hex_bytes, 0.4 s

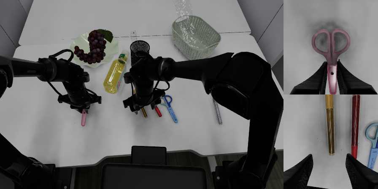R 15 639 346, 1 100 0, 95 -1 32, 57. L -208 655 348, -2 100 -3, 100 2 0, 17. Camera 697, 1 84 54, 100 -1 0

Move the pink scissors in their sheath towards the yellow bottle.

7FC7F98027F87F98146C680B7FE8067F08037EBFFF
